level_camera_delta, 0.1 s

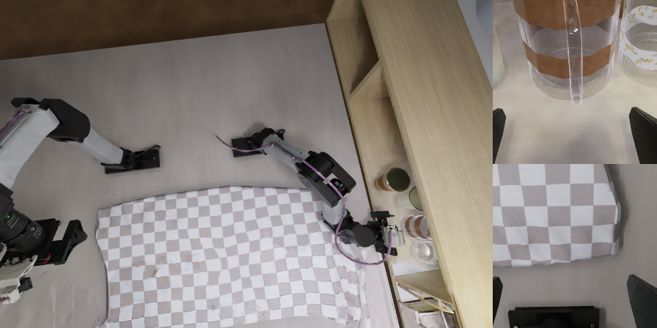R -453 637 -51, 6 88 -47, -99 0 -13, 87. L 516 881 -31, 100 0 9, 9 3 -100, 87. Camera 907, 0 97 22, 100 0 0

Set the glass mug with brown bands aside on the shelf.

R500500500 L530499501500500500500
